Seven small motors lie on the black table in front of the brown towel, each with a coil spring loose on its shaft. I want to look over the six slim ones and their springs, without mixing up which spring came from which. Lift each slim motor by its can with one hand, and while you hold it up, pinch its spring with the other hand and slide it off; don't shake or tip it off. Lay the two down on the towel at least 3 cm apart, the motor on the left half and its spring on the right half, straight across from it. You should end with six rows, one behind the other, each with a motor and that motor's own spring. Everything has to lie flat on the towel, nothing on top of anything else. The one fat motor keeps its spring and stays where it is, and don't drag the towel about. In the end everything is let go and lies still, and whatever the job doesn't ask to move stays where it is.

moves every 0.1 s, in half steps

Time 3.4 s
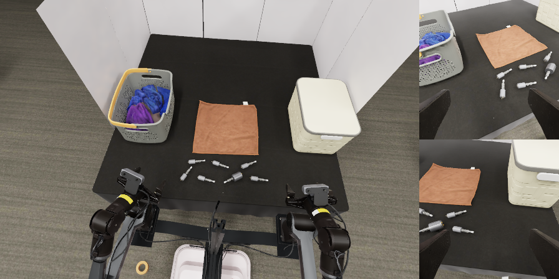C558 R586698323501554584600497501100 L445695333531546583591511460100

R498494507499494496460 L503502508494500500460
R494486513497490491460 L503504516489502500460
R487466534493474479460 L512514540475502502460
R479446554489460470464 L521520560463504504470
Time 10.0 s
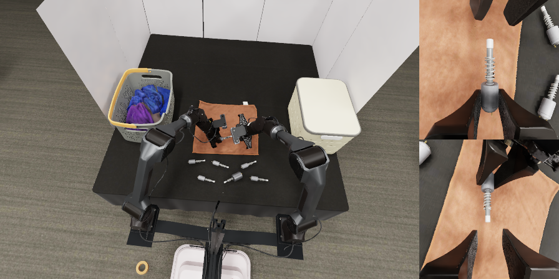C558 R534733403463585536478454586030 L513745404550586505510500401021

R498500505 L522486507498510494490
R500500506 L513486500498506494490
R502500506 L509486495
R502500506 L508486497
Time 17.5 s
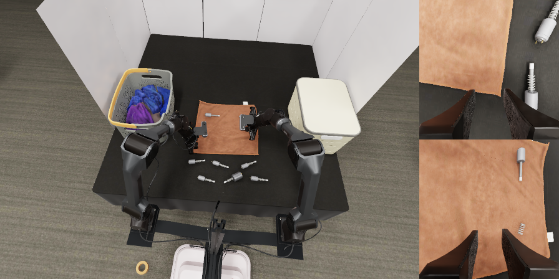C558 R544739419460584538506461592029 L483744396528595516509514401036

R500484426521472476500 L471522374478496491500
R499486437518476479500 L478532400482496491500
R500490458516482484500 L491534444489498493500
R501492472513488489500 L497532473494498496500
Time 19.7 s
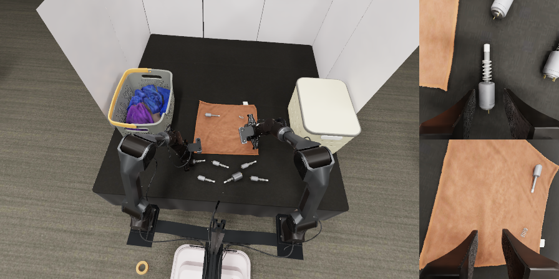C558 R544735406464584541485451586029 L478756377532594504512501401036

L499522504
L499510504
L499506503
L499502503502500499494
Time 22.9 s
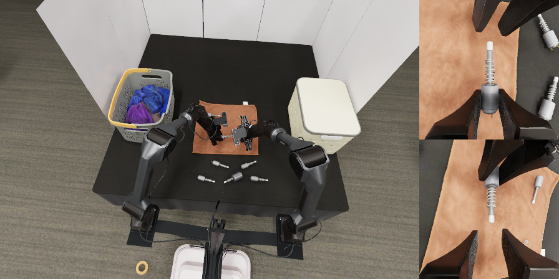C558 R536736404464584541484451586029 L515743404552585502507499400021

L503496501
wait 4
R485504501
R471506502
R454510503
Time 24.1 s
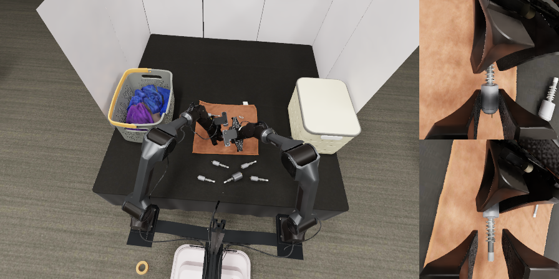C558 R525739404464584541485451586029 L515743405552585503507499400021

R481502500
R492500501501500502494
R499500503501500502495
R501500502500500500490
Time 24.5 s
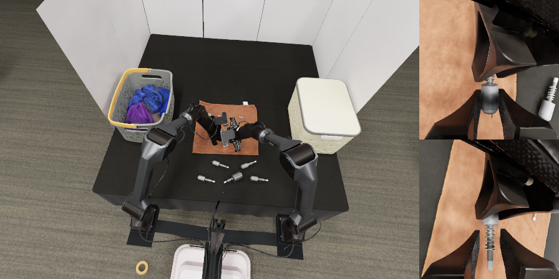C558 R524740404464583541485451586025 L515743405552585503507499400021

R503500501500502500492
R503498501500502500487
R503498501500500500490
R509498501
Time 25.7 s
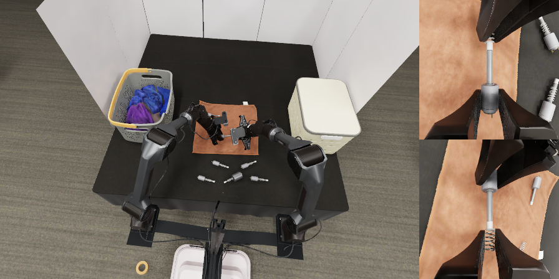C558 R534737406464583542485450585011 L515743405552585503508498400021

R554504540481516513500 L478506516506502504490
R538516565471524519500 L461510552510502509490
R526530580461530522500 L447516584516502516490
R519542585457532523500 L434522614520502521490
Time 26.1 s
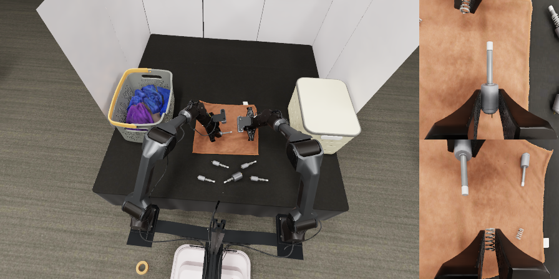C558 R542738418462584539499458591011 L512743410550586505506502400021

R516546581455532524500 L429526624521502524490
R514548571460530520500 L434530620521502524490
R513546561462526519500 L439532612519502523490
R509542544467522516500 L449534596515502520490
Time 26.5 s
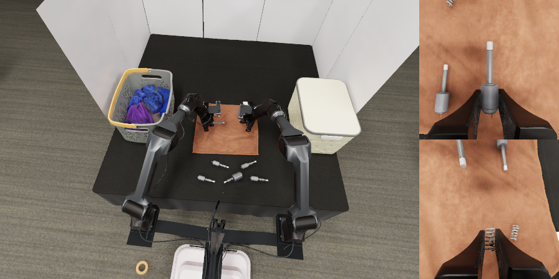C558 R544748434457586528522480595011 L503748432540590515501516401021

R508538529473518514500 L454536582513500519490
R506540513480512509500 L464540555509500514490
R505540502485508505500 L474544534508498510490
R502530495489504504500 L483538519505498507490
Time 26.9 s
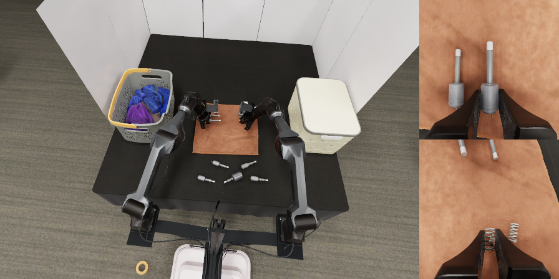C558 R545754438455586524529489595011 L498753439535592517499519402021

R502520493492502503500 L488528515506498504490
R502508493 L491516516505496502490
R500500494 L491508516507498502490
R500498494 L490504514505498502490
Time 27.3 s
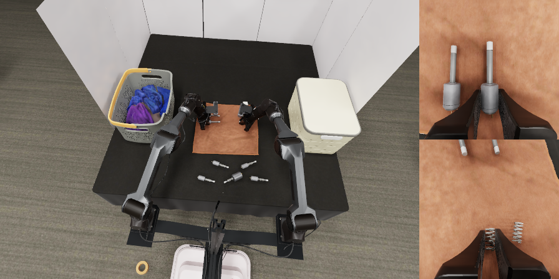C558 R545757437455586523530491595011 L498756439534593517499519402021

R500498494 L493502515507498502490
R500498494 L492502513505498502490
R500500494 L492502513505498502490
R501498496 L493502511
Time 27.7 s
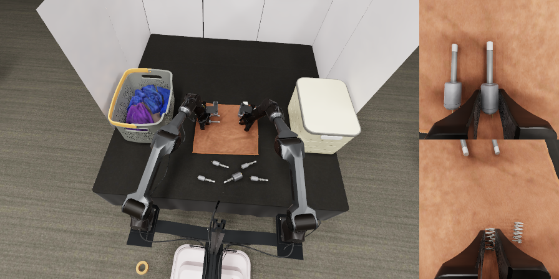C558 R545757437455586522530491595011 L497757440533593518498520402021

R501498496 L497500510
L498498507
hold
hold
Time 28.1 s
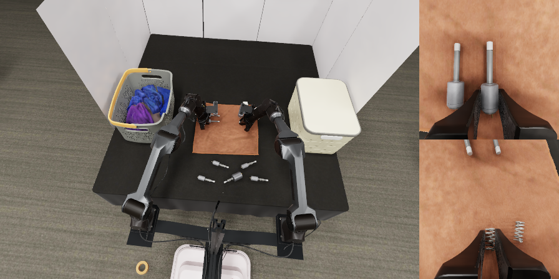C558 R545757437454586522530492595011 L497757441533593519498521402021

hold
R500500500500500500514 L500500500500500500514
R500498500500500500510 L500498500500500500508
R500494500500500500505 L499492498
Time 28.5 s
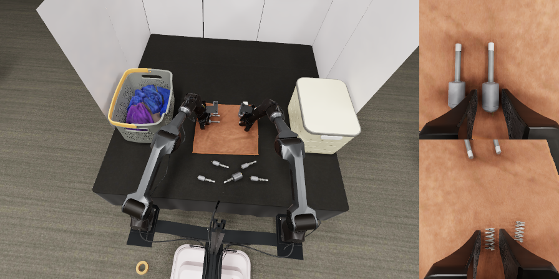C558 R545757437454586521530493595022 L497756441533592520498521402029

R500492500 L499484496
R499480498 L498468482
R500466500 L498452469497502499500
R499452492509492495500 L497448437496506499500
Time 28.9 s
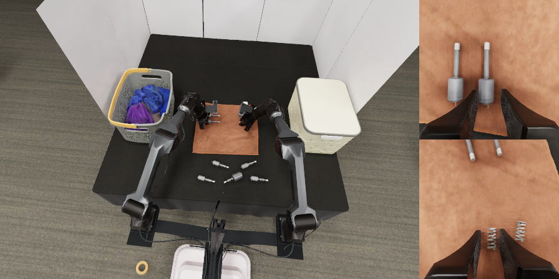C558 R545756436454586520531494595022 L496754439532593519499520402028

R499444485516486490500 L497452412494508500500
R500446475521482486508 L496464379491512499507
R500454468524480485508 L500470354491514499507
R496462463526480484505 L504476340490516497500
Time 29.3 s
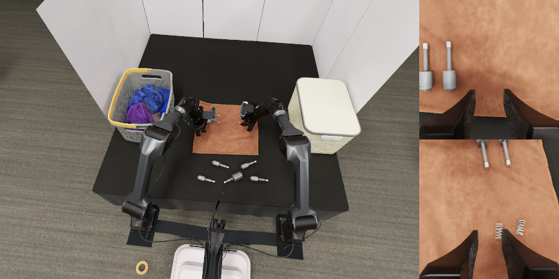C558 R546747431456587523523486596029 L493746419532594512493515401035

R494466460526480484500 L502480336490516497500
R495468455528478482500 L500486337489516498500
R496470453529478481500 L498490336489516500500
R497472448531476481500 L497496334489514500500
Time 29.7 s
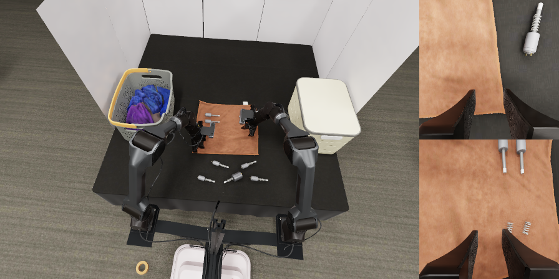C558 R545742423459587528512475596030 L492744396532594505485511402035

R495472444531474481500 L497500334489514500500
R495474443531474481500 L496506336489514498500
R494476441531474481500 L493510339487514498500
R495480449528478484500 L494522367489512500500
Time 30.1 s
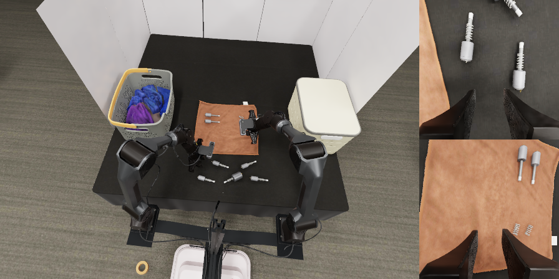C558 R544738411463586535495460592030 L491744367532595497476505403035

R496482457525480487500 L496534391491510499500
R496486472520486491500 L499536435493506498500
R496488482516490492500 L501534466
R496492495511494494500 L503520484
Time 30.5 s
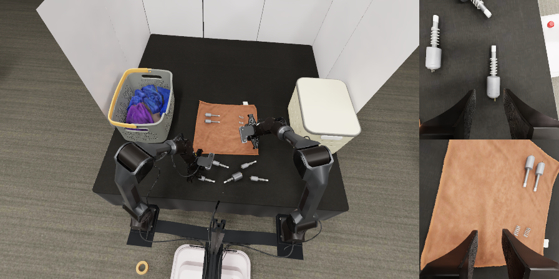C558 R544736406464585539486453587030 L491748358533594494473504404035

R496492501508498497500 L499516485
R499494503506498498500 L498512482
R499494503506498498500 L495512480
R499496503506498498500 L496510482
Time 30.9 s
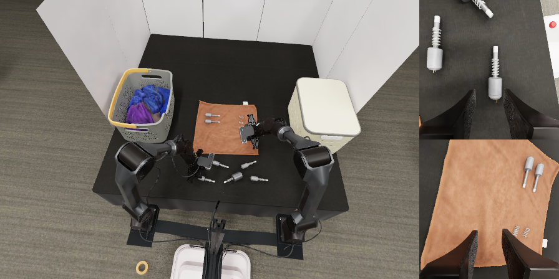C558 R544736406464584540486453587030 L491749359534594495473504404035

R499496503506498498500 L498510482
R499496503 L499508485
L499506490
L498502494
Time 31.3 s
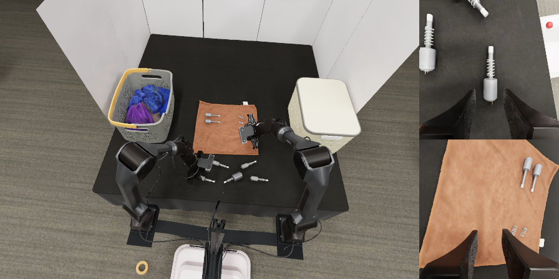C558 R544735406464584541485451586030 L491750357533594493473502404035

hold
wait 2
L502516499
L504530499
L503540497
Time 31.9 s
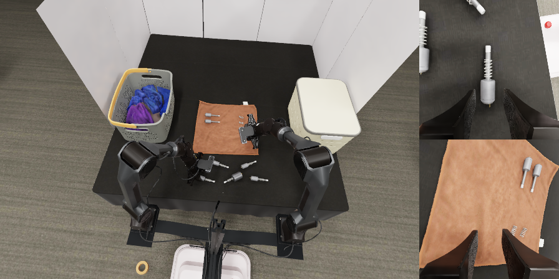C558 R544735406464584542485451586030 L491752356533594492473501404035

L503542501
L501530502
L501522504
L501512502
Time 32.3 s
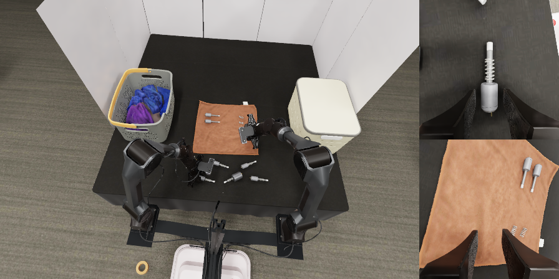C558 R544735406464584542485451586030 L491758356533594493473502404035

L501506502
L500502500503500501495
L501500502503500501495
L500500500502500499491
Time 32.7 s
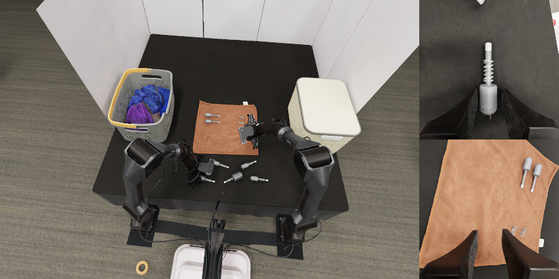C558 R544735406464584542485451586030 L492759356533594493473502404029

L499500503500500500493
L499500503500500500485
L499498503500500500488
L499488503500500500492
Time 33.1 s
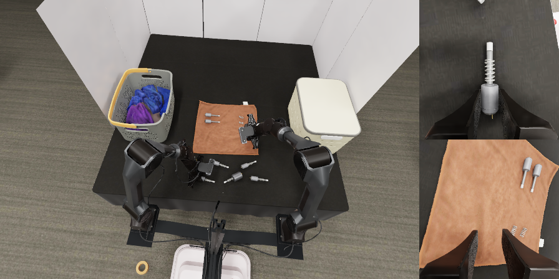C558 R544735406464584542485451586030 L491759356533594493473502404021

L499480503500500500492
L502454506500498500492
L507430508499496496490
L525420542499490492490
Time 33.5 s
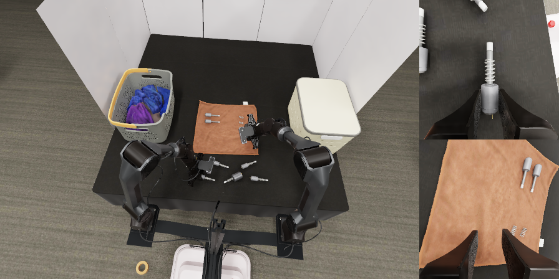C558 R544735406464584542485451586030 L492753357533594493474502403021

L538422574498484488490
L551438603497478484490
L555454614495476485490
R496500499 L557472616493476486490
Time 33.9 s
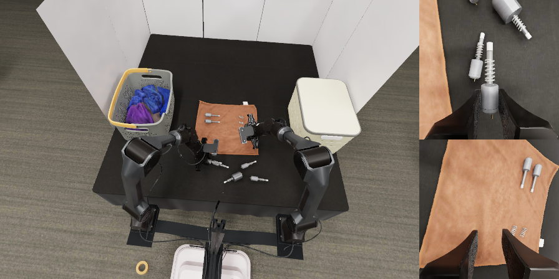C558 R544735406464584542485451586030 L500744374541591498485504401021

R492500496 L562478616490476484490
R483502495 L563482614492476484490
R477504495500498500500 L560484612492476482490
R473506497 L553486598492478484490
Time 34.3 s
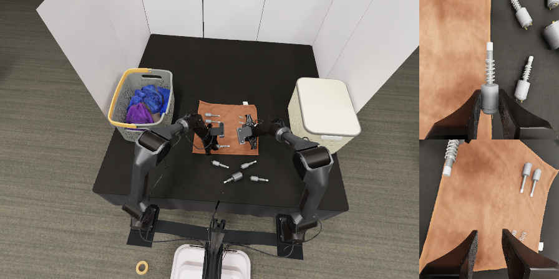C558 R541735405463583541484451585030 L510743394548588501499502400021

R473508497 L546488584493480486490
R477510500 L532488557492486490490
R479512501 L523488536494490494490
R486512503 L514488516496494495490
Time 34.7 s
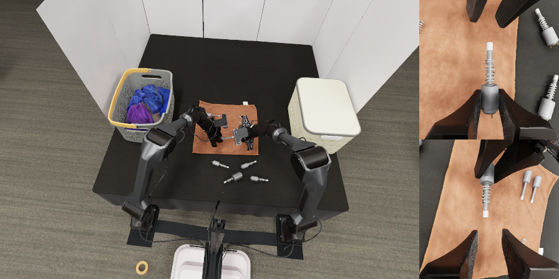C558 R537735404463583541484450585030 L514744403551586503506500400021

R491510505 L507488508
R496508508 L505488502
R498508507 L505488502
R498506507 L505488502
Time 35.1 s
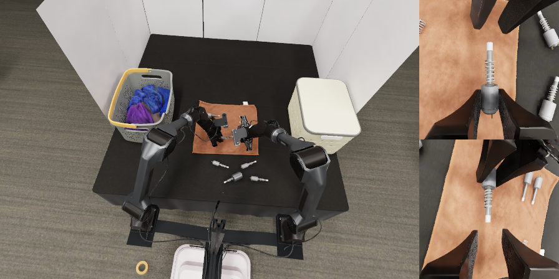C558 R536736404463583541484451586030 L515744404552586503507500400021

R500506506 L505488502
R500506506 L503490501
R500504506 L502492499
R499502504 L500494500
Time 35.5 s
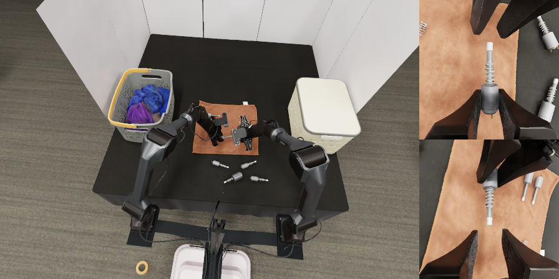C558 R536736404464584541484451586030 L515743404553585503508499400021

L500496500
hold
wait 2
R485506499
R472510499
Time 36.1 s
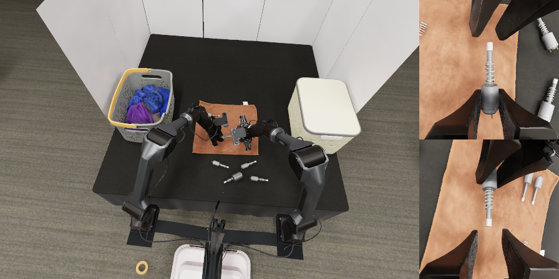C558 R535737405464584541484451586030 L515743404553585503508499400021

R457514498
R451516498501502502500
R453512499
R460510499
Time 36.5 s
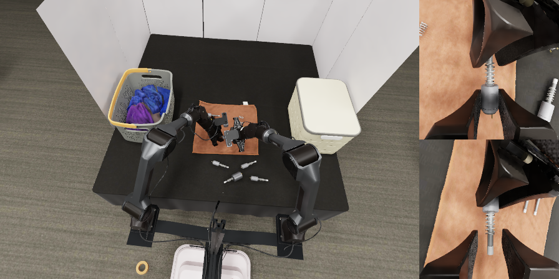C558 R527739404464584541484451586030 L515743404553585503508499400021

R472506499
R483504500
R492500501500502500494
R498498501500502500494
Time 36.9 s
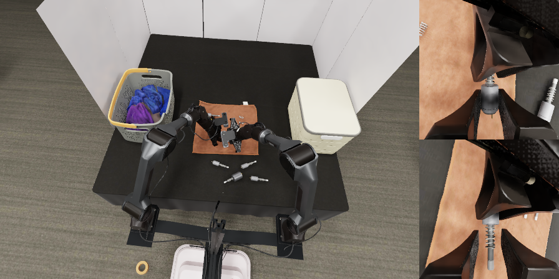C558 R524740404464584541485451586026 L515743404553585503508499400021

R501498502500500500490
R503500501500500500493
R503498501500500500487
R504500501500500500490
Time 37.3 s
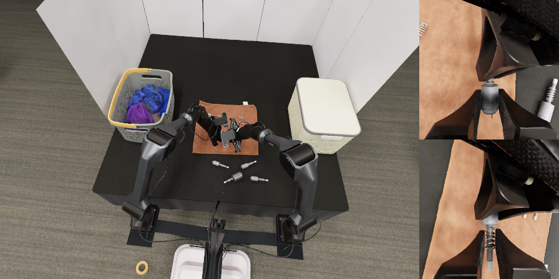C558 R524740404464584542485451586012 L515743404553585503508499400021

R508498499
R511498500
R525496500
R539492501
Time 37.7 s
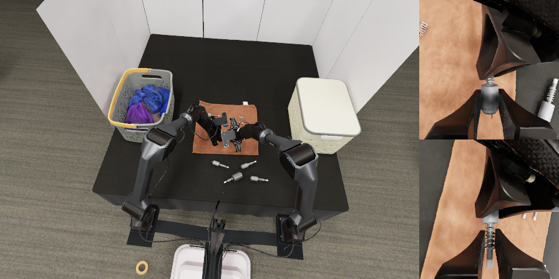C558 R525740404464583542483450585011 L515743404553585503508499400021

R556488502498502501505
R564488501
R570488499
R569488497
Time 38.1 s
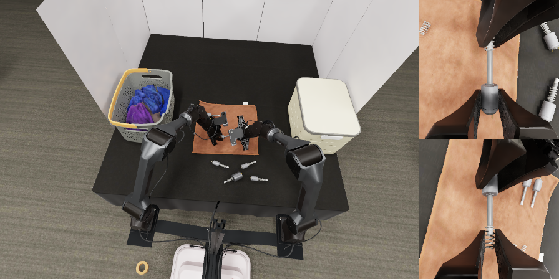C558 R533738406464583542484450585011 L515743405553585504509499400021

R562498514486506507500 L488504508499502504490
R555510532473512514500 L476508517502504506490
R538526555460518520500 L454516550507506514490
R526544567451522523500 L433528582512506521490
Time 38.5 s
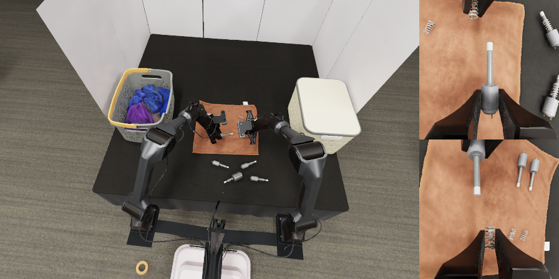C558 R543739415461585536493459591011 L512742409551586505507501400021

R517554566449522524500 L422538603514506527490
R512556559451522523500 L419546609512506530490
R508554542457518521500 L431550594509506526490
R504550530462516519500 L441554580507506525490
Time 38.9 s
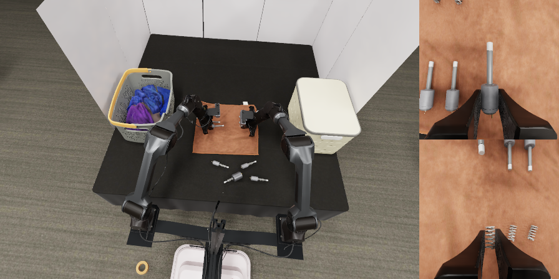C558 R545750426455587521508481598011 L501747426540591510502510401021

R500544513471512514500 L458558550505504520490
R498540501479508512500 L471560531503502516490
R497528492487504506500 L483552512501502510490
R497518492493502505500 L490542508500500506490
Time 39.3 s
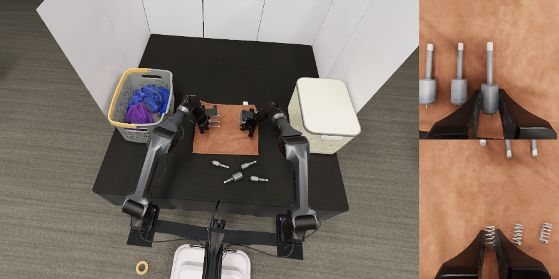C558 R545757427452587514513491599011 L497755430534594509500510400021

R498506494495500504500 L494526508
R498502494 L495518510
R498500494 L495514510
R500498494 L495512510
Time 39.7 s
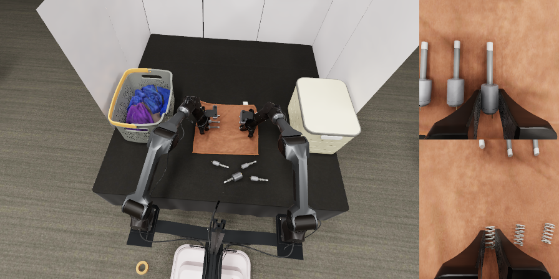C558 R545757427452587514513491599011 L497756430534594509500509400021

R500498494 L495510510
R500498494 L495510510
R500498494 L497510510
R501500496 L498506505
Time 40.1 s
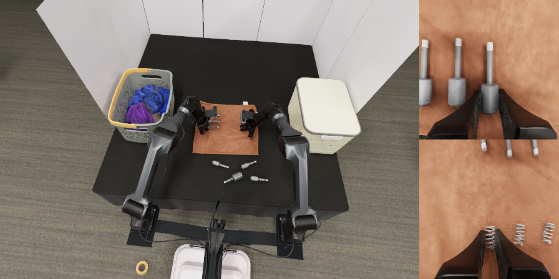C558 R545757427451586514513492599011 L496757430533594510500510401021

R501500496 L499502503
hold
hold
hold
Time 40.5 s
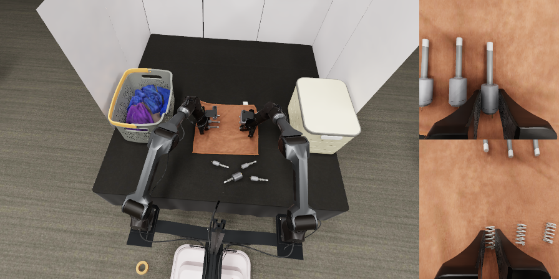C558 R545757427451586513513493599011 L496757431532594510500511401021

R500500500500500500514 L500500500500500500514
R500500500500500500510 L500500500500500500508
R500496500500500500505 L499492498
R499492498 L499484498
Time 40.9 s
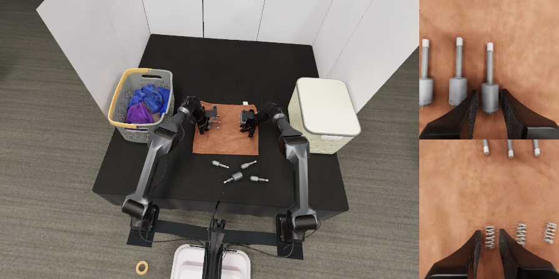C558 R545757427451586513513493599022 L496757431532594510500511401028

R499478498 L502464487500504500500
R499466498502500499500 L504444475498506501500
R501450491513496494500 L512438437496514499500
R502440487521494488500 L520444400492520501500
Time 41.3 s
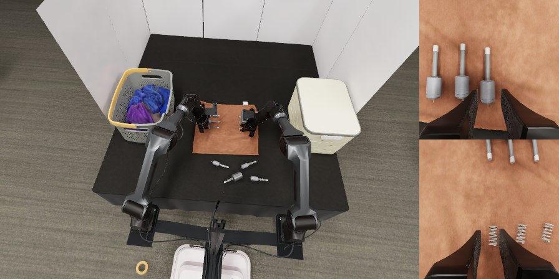C558 R545754425450586512512493599022 L496751429533594512499513401028

R505438479530490483508 L529460363490526501507
R504440475538488481508 L539470349490528501507
R503448465539486478505 L544476347491528499500
R505452460539484478500 L544482347493526498500
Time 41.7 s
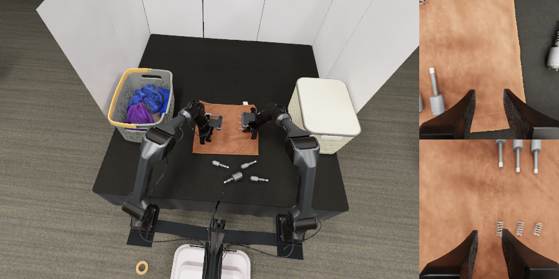C558 R546744418457587523504476597029 L502745403531595500482506402035

R506458456539484478500 L540494348493526498500
R508460455540484480500 L537502352493524498500
R508466461536488481500 L532518379493520498500
R506470468533490484500 L524532405493518498500
